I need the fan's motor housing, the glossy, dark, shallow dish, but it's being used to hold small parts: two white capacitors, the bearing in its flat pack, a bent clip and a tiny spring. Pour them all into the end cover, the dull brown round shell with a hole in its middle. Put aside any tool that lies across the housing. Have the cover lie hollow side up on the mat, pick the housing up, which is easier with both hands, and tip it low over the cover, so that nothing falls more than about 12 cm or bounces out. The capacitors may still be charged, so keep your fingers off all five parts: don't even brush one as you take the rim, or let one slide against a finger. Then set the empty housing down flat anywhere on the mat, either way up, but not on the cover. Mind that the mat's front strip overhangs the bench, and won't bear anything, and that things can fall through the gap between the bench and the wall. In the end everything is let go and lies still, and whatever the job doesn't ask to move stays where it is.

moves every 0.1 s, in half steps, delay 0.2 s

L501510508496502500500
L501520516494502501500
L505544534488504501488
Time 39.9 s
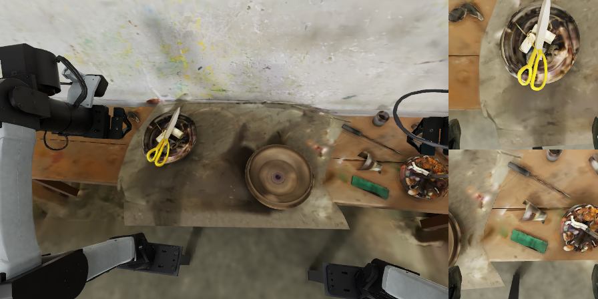C561 R595601306506589546599498490098 L417603327504588546599501490098

L508562547482508502489
L510560547484508503494
L509562551484508503490
L511562551484510505490
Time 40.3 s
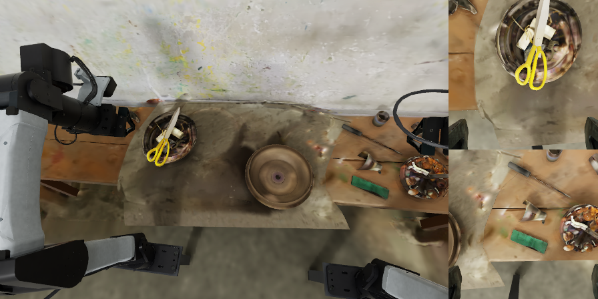C561 R595601306506589546599498490098 L417610331505592539599500488087

L513562551484510503494
L515570551482510506489
L515570549482510506489
L516564545484510505494
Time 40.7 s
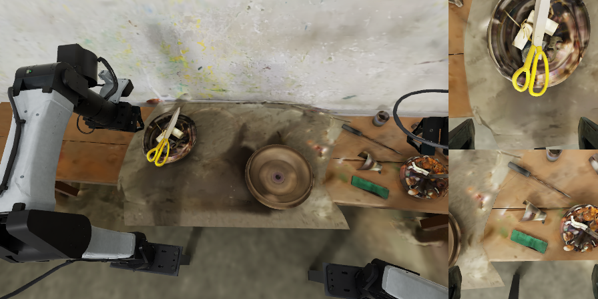C561 R595601306506589546599498490098 L419620338505596528599500484075

L516568545482512506490
L518568545482512506490
L520562542484512505495
L519556534484512505491
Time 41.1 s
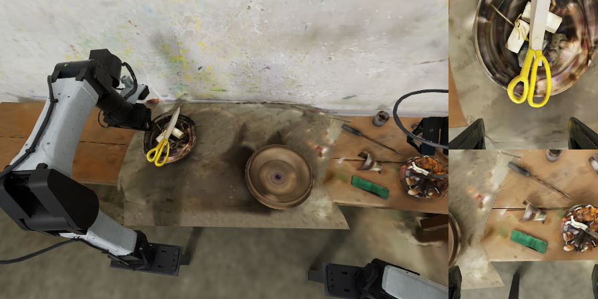C561 R595601306506589546599498490098 L422633344504599516598499479060

L516546527486510505491
L512536521490508505495
L510530517490508505500
L509526513492506503500
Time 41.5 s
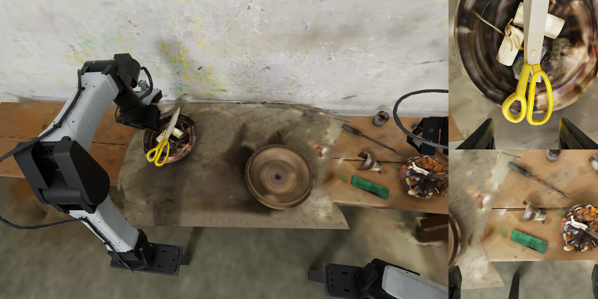C561 R595601306506589546599498490098 L424643349503600507597499475049

L509520511494506503500
L509518505494506503500
L509516505494506503500
L507518507494504503500
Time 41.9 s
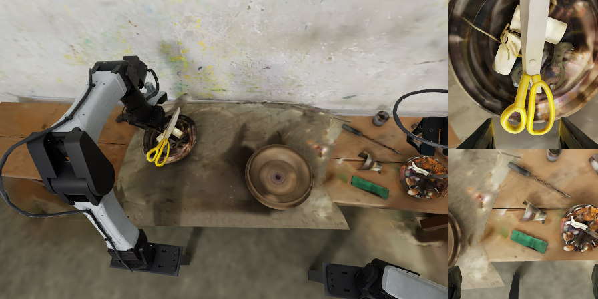C561 R595601306506589546599498490098 L425647351502600503596499473049

L507518507492504503500
L507516505494504503500
L506508503494504501500
L504504500
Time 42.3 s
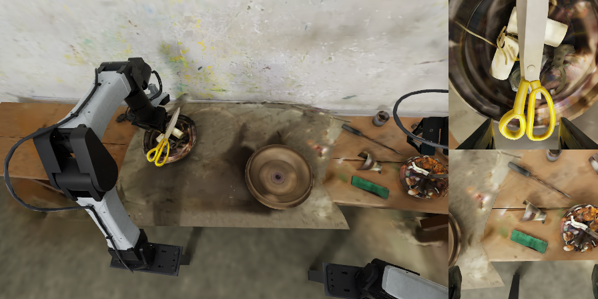C561 R595601306506589546599498490098 L426649352501600501596500471049

hold
L504502496
L504504496
L504504496
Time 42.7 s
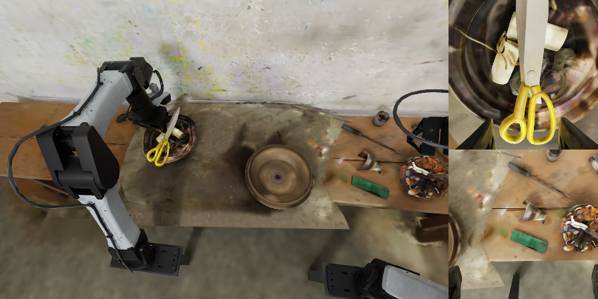C561 R595601306506589546599498490098 L426650353501600501596500471049

L504502496
L504502496
L502500496
hold
hold
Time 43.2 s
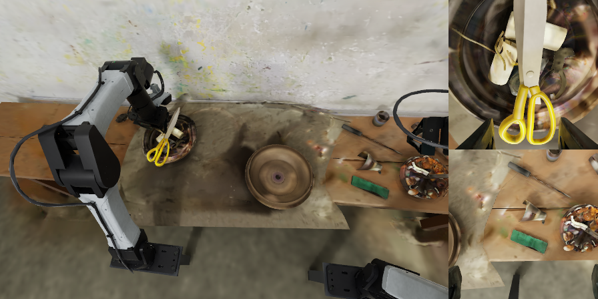C561 R595601306506589546599498490098 L427650353501600500595499470049

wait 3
L500510500
L502520500
L504540500502498500494
L506554495500496500494
L506546497
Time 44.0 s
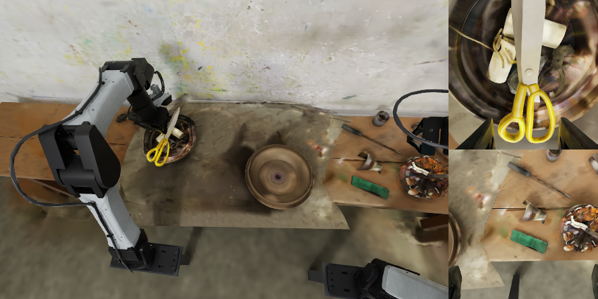C561 R595602306506589546599498490098 L427651352500600499595499470047

L505538506504496502500
L503534510506496501500
L502534504
L500532502
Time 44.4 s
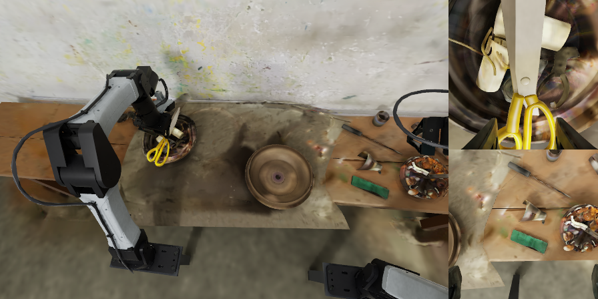C561 R595602306506589546599498490098 L428657351500600498595499470043

L500530502
L500530502
L500528500
L498526500
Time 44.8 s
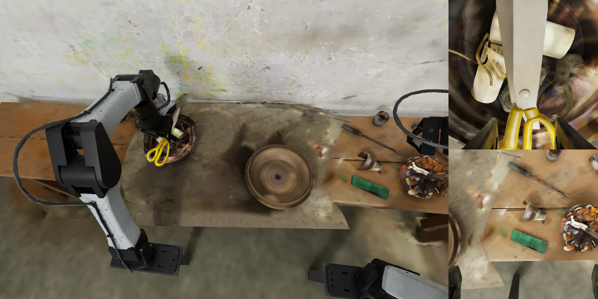C561 R595602306506589546599498490098 L428661352500600499595499470043

L498526500
L498522500
L498518498
L498514498
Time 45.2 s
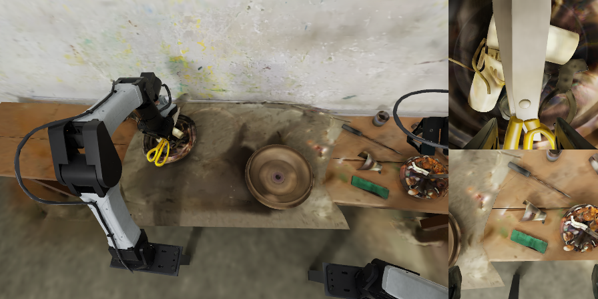C561 R595602306506589546599498490098 L428663352500600499595499470043

L498512496
L497512494
L498508496
hold
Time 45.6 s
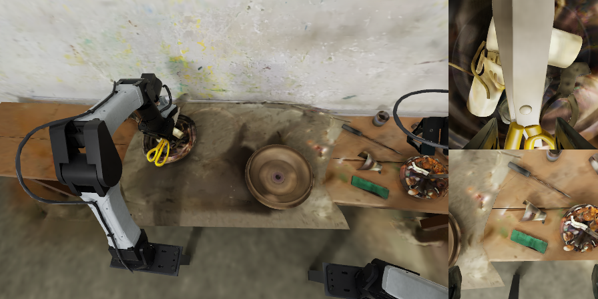C561 R595602306506589546599498490098 L428664352500600499595499470043

hold
hold
L500500498500500500460
L500500498500500498460
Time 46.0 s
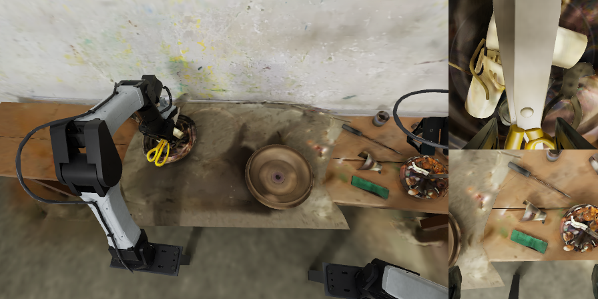C561 R595602306506589546599498490098 L428665352500600499596500471043

L500500498500500498464
L500500498500500498465
L500500498500500500465
L500494498
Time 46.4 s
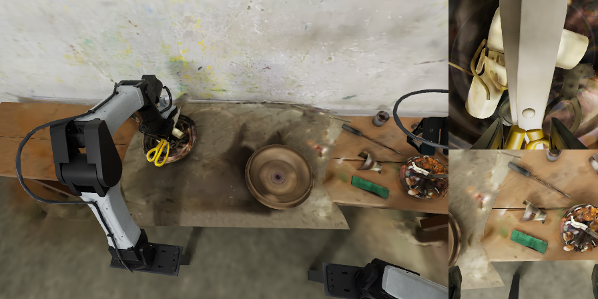C561 R595602306506589546599498490098 L428665352500600499596500472036

L500488498
L500474498
L500460500
L500446500
L500434504502500498467
L500438504502500498467
L500444502502500500467
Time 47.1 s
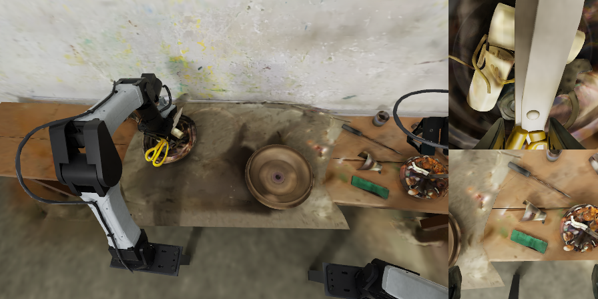C561 R595602306506589546599498490098 L428663352500600498596500472033

L500460498
L500468496
L500472500
L500472502
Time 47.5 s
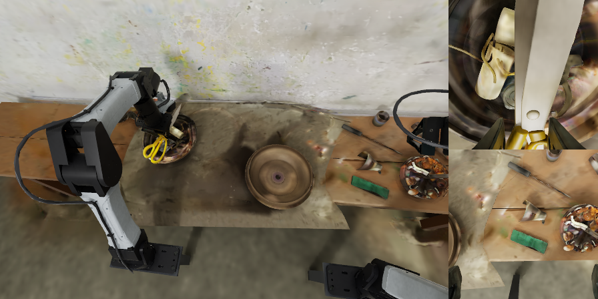C561 R595602306506589546599498490098 L428659352500600498596500472033

L500472504
L500472504
L501474506506500499490
L500478504
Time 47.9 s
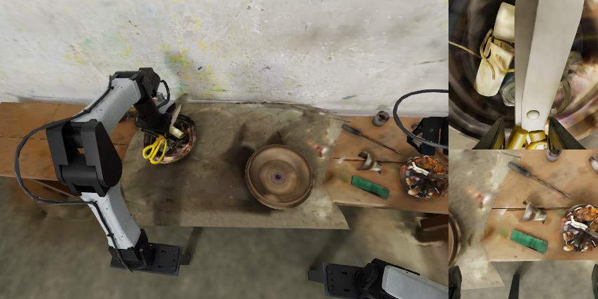C561 R595602306506589546599498490098 L428658351500600497596500472033

L500484502
L500490502
hold
hold
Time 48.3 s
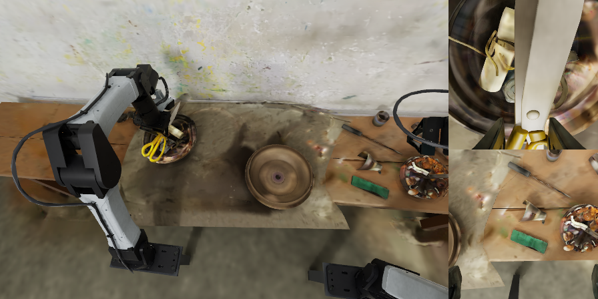C561 R595602306506589546599498490098 L428655352500600499596500472033

L486502499500504500490
L470502499500508500490
L444502497498516500490
L417502496498520500490
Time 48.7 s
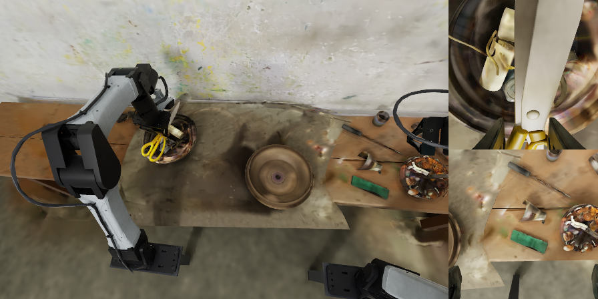C561 R595602306506589546599498490098 L428655352500600499596500471033

L415502494496520500490
L415502494496524502490
L419502493496530502490
L417504496496530502490
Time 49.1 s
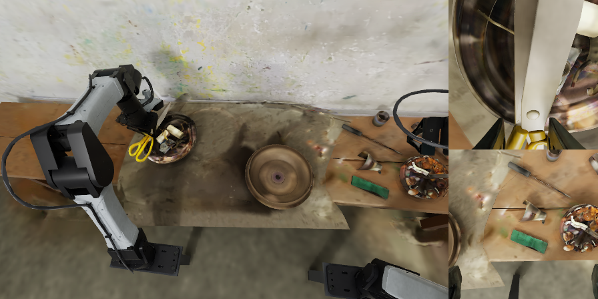C561 R595602306506589546599498490098 L416655352500600499594500465033

L409506494494530503490
L407510494492530503490
L411518494490532503490
L411528490488532501490
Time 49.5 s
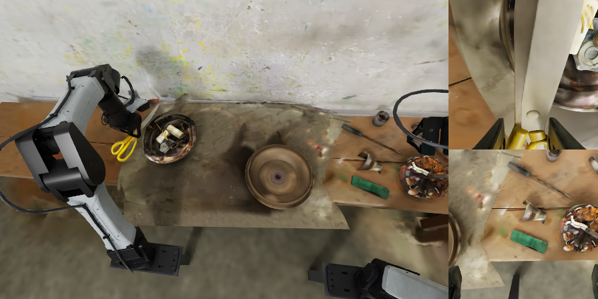C561 R595602306506589546599498490098 L403652352499600500589501455033

L411532488486532501490
L413530490488530499490
L413538492488530501490
L415548490488532499490
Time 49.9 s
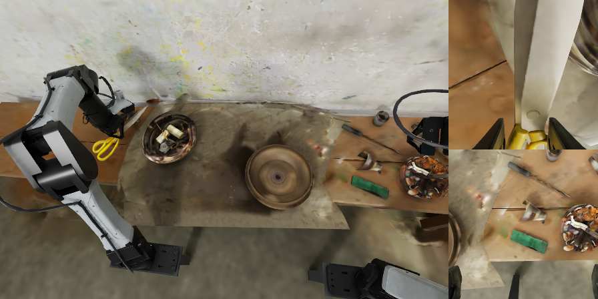C561 R595602306506589546599498490098 L388652351497600500583502445033

L423554489488530499490
L429570492488526499490
L435580496490524499490
L442586501494522499490
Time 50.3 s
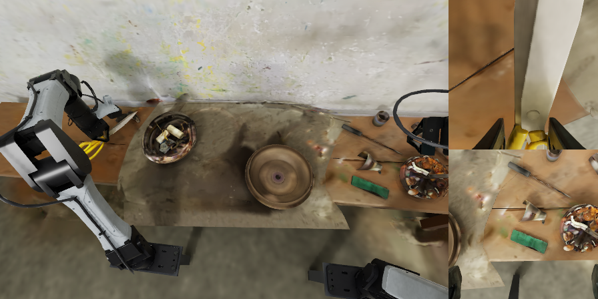C561 R595602306506589546599498490098 L375655350495600497576502436033

L458570502496516500490
L468568501496514500490
L478568498496510498490
L482576496494508497490
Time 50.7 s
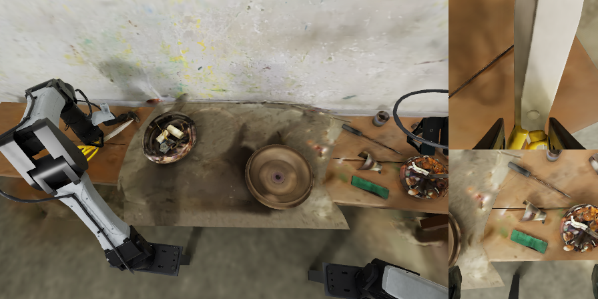C561 R595602306506589546599498490098 L367661350494600496571501429033

L481578492492506497490
L485568491492504497490
L489562491492504497490
L493558491494502497490
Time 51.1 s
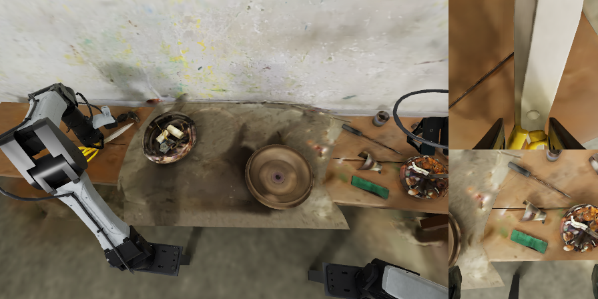C561 R595602306506589546599498490098 L364666351494600497568502427033

L495560488492502497490
L497562486492500497490
L497558486492500497490
L497556486492500497490
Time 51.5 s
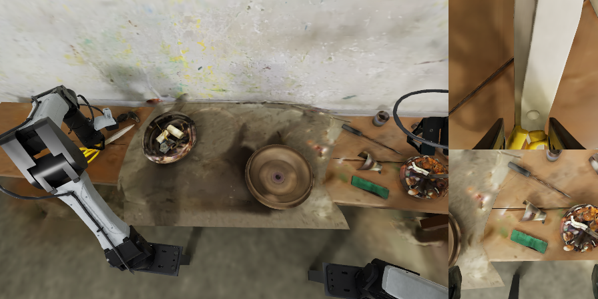C561 R595602306506589546599498490098 L364669351493600497567503426033

L497556488491500495490
L497552488491500495490
L499550486491500495490
L499546486492500497490
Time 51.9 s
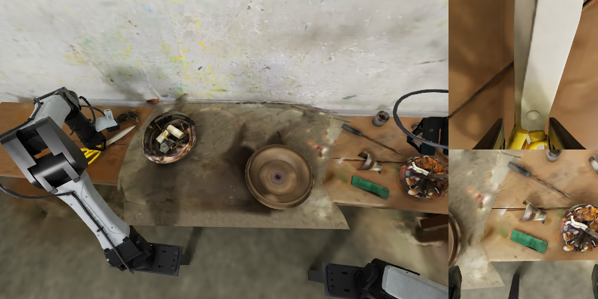C561 R595602306506589546599498490098 L364671351493600497567503426033

L499542484494500497490
L499542484491500495490
L499540484491500495490
L497532488494500497490
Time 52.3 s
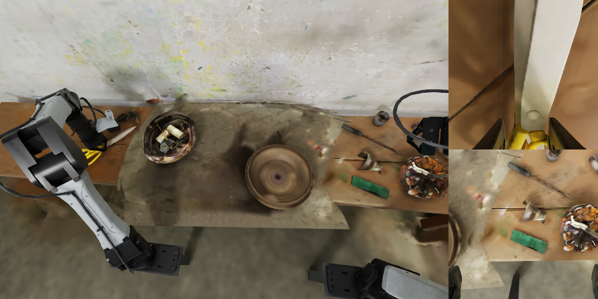C561 R595602306506589546599498490098 L364672351493600497567502426033

L499522492
L502510496
hold
hold
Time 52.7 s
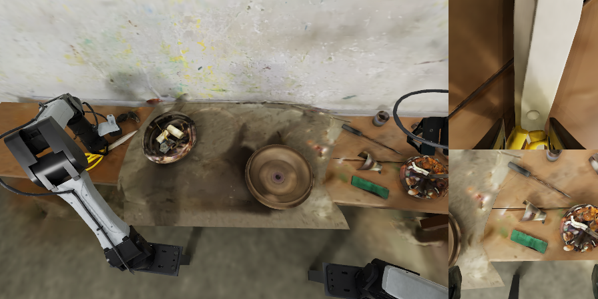C561 R595602306506589546599498490098 L363677350495600494567499426033

hold
R495506514502500502500 L502502498500500500514
R489510529505500506500 L502500498500500500509
R479520554507500509500 L500498500500500500508
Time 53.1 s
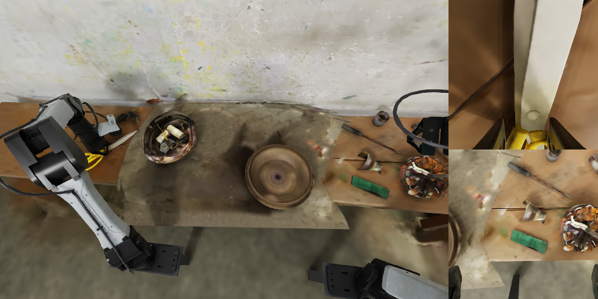C561 R595602306506589546599498490098 L363677350495600494567499426033

R471528577509500515500 L500494502
R468530587512500517500 L500494502
R462528592514502519494 L500486502
R456524592516502521494 L500478504
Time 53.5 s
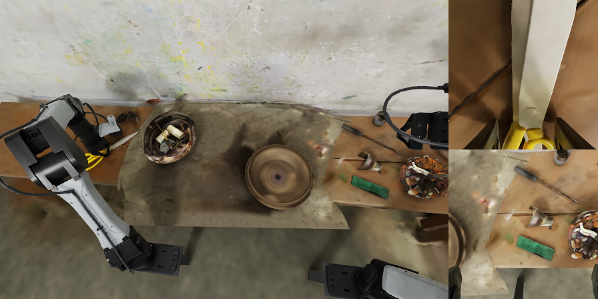C561 R592605312503588547600502491098 L363677349495600494567499426042

R450522595516502521500 L500470504
R464514572514502517500 L500470504
R460514570514502519500 L503458506
R454516568512500519500 L504446504
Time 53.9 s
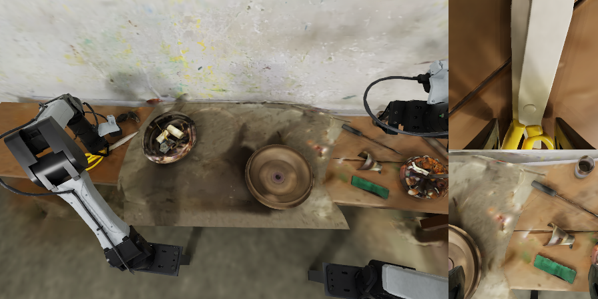C561 R586610324496587550599509491093 L363676349495600494567499426042

R441522580512498523500 L505432506
R454520563510498517500 L505442506
R451520561508500519494 L508438501502498498500
R446518563510500521494 L512430499502496496500
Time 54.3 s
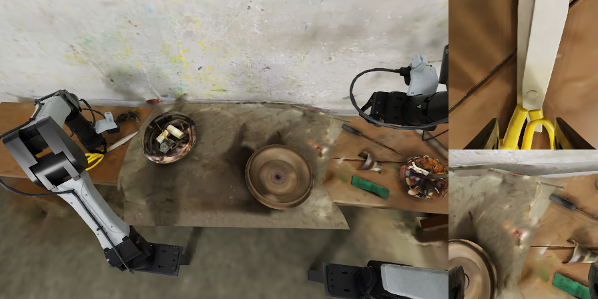C561 R580613333490584553598516492093 L363672350495600493567498426042

R432522572510498523500 L516420503503494494500
R447518557508498519500 L516434503503496494500
R445518555508500519500 L528450497503490486500
R439518556508500521500 L538462495504486480500
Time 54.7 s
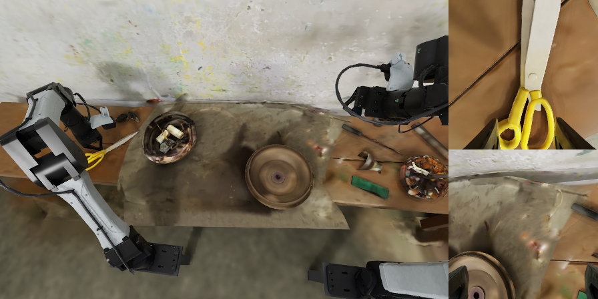C561 R573617340484582555597524493088 L363665351495600493567498426042

R423524563508498523500 L544462496506482473500
R440522550504498520500 L536468499506486479500
R440522546504498520494 L534468501506482477500
R434518546506498522494 L538472501506480473500
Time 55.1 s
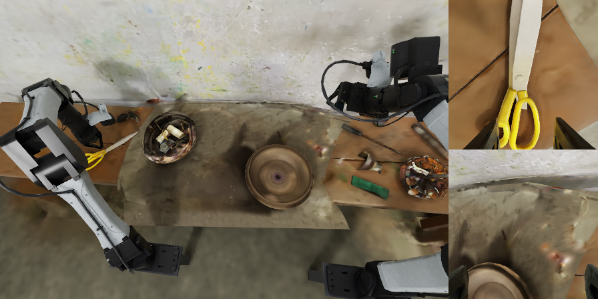C561 R564621347477580556595531494088 L367662350503600493570493429042

R416520552506496524500 L542472502507476469500
R434518542504496520500 L534478501506480475500
R433522538502498520500 L538480501504480474500
R431518538504498522500 L540480502503478472500
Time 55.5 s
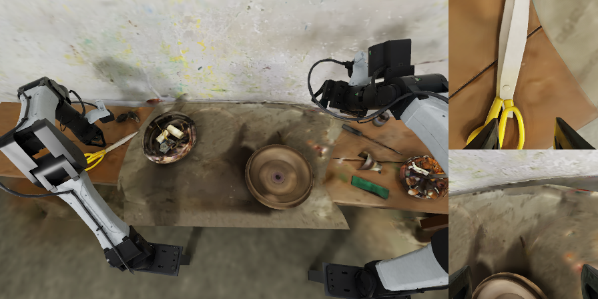C561 R555624353470577556592539496082 L371661350514599496574487434042

R414518544504496524500 L544480502505476465500
R429516535504496520500 L534482503504480474500
R429518533502496520494 L536484503503478472504
R425512533502496522494 L540486502501478470500
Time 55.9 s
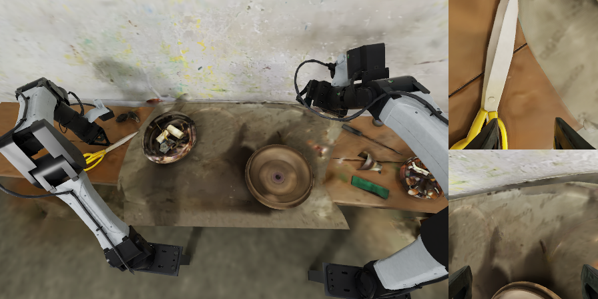C561 R545628357464575555589546497082 L375660350524597498578480440042

R409514534502494524500 L546486502501476464500
R426510529502494520500 L538488499499480470500
R426504527504496522500 L540490496497478468500
R422498527506496524500 L540490498497478466500
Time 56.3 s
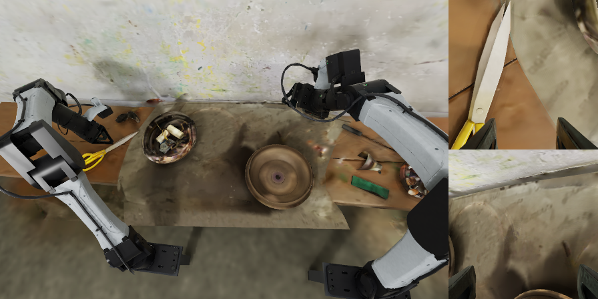C561 R535634359457574552585552497077 L378658351534594503580473446045

R406502531504494526500 L544490498497474462500
R422504523504494520500 L536492499497480470500
R421506519502494520494 L538492499495480468500
R419502517502496522494 L538488503497478466500
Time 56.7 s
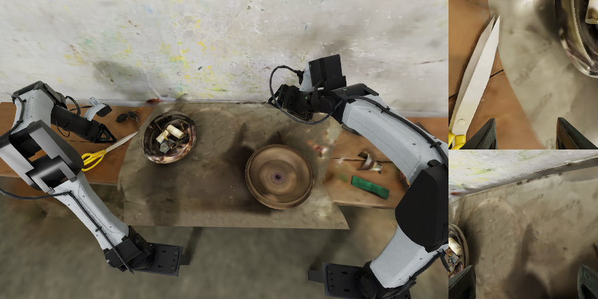C561 R525637361450571551581558498077 L382658351544589506581463454045

R405506517500494524500 L541488504497474462500
R423504515500494520500 L534492501495480468500
R421504511500494520500 L532490503495478468500
R421502509500494522500 L535488505495478466500
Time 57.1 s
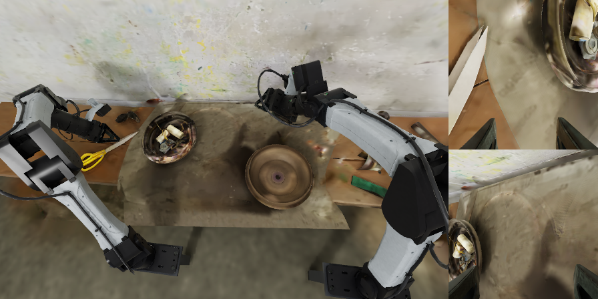C561 R514640362445568548577564498071 L385657351553584510580454461045

R404504507500492524500 L537488505494474460500
R420502505500492520500 L528488503495480468500
R420504499498492520493 L528488503495478466505
R420502499498494522493 L529488505495478466505
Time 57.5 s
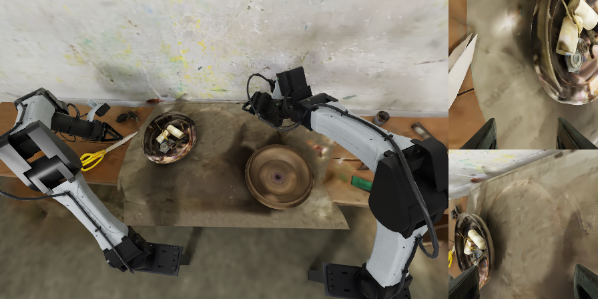C561 R503644361439566544572569497071 L389657352561578514577445468045

R407506496498492524500 L531486507494476460500
R421504497500492520500 L525486508497480468500
R421506491498492520500 L523486510495478468500
R421502491496492520500 L525486508495478466500
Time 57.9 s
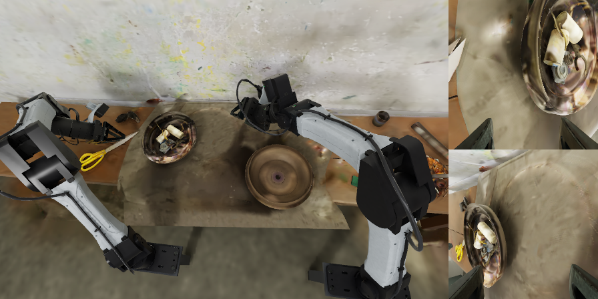C561 R493647359433563540567574497065 L391657352569571518573436475050

R408506486494492523500 L523484512495474462500
R425504489496492518500 L517486510497480468500
R428506484496492518494 L513486513497480470500
R439502488497494516494 L513486513497482472500
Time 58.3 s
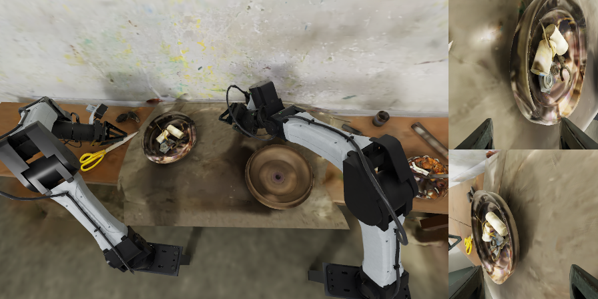C561 R483650356428560535562578495065 L394656352575563522566427483050

R439500490497494516500 L515486513497482472500
R441502487497492516500 L513488511498482474500
R445500489499492514500 L511488511498484476500
R455498492499494512500 L507488509498486480500
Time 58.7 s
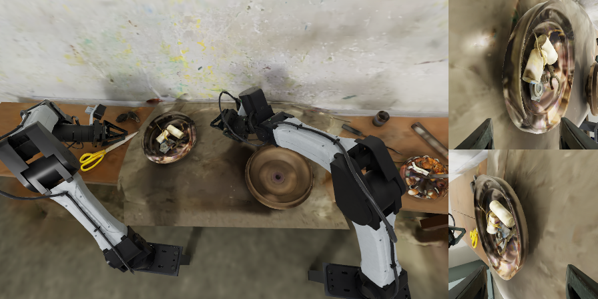C561 R475652353424557531559581493060 L395656353578556526560421488050

R461494496501494512500 L505488512500488482500
R466494497501496512500 L505490510498488482500
R466496497501496512500 L507492507498490482500
R465498495501494510500 L507492507499490484500
